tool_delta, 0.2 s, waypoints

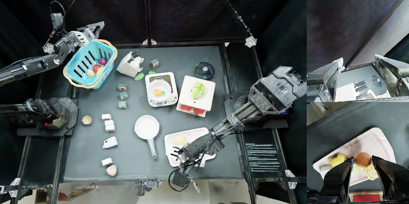R 121 822 64, 2 100 0, -94 2 33, 36. L -232 558 552, 58 5 81, 67 -60 -45, 68. Camera 872, -1 93 36, 100 1 0

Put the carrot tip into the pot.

R484517451499502522464 L500500500
